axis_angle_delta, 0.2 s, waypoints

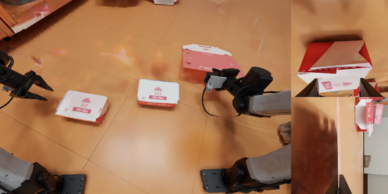R 437 -347 103, 94 21 -28, 30 -6 95, 1. L 323 396 104, -6 -50 -86, 98 -21 6, 44. Camera 48 1 545, 50 -3 -87, -3 -100 1

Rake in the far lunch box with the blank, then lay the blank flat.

right position: -0.2 0.1 0.2; rotation: 0.69 -0.46 0.57 0.5; gripper: 0.0
left rotation: -0.81 0.56 0.15 0.1; gripper: 4.4
